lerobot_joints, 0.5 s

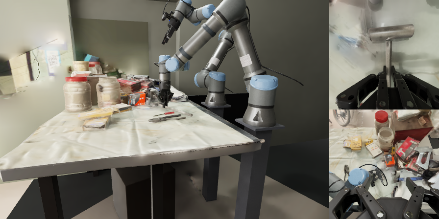R joints -72 -54 -111 -76 82 15, 380 -291 424, 50 0 -87, -1 -100 -1, 88. L joints -122 -113 -110 -47 90 34, 399 -168 18, -1 0 -100, -92 -40 1, 15. Camera 652 994 289, -20 -95 -24, -98 21 0
{"right_j1.pos": -72.3, "right_j2.pos": -54.2, "right_j3.pos": -111.3, "right_j4.pos": -75.5, "right_j5.pos": 81.6, "right_j6.pos": 15.5, "right_grip.pos": 100, "left_j1.pos": -121.5, "left_j2.pos": -113.0, "left_j3.pos": -110.5, "left_j4.pos": -46.5, "left_j5.pos": 90.1, "left_j6.pos": 34.1, "left_grip.pos": 17}

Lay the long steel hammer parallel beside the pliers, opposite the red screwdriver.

{"right_j1.pos": -72.3, "right_j2.pos": -54.2, "right_j3.pos": -111.3, "right_j4.pos": -75.5, "right_j5.pos": 81.6, "right_j6.pos": 15.5, "right_grip.pos": 100, "left_j1.pos": -121.1, "left_j2.pos": -107.4, "left_j3.pos": -107.7, "left_j4.pos": -54.9, "left_j5.pos": 90.2, "left_j6.pos": 33.7, "left_grip.pos": 0}
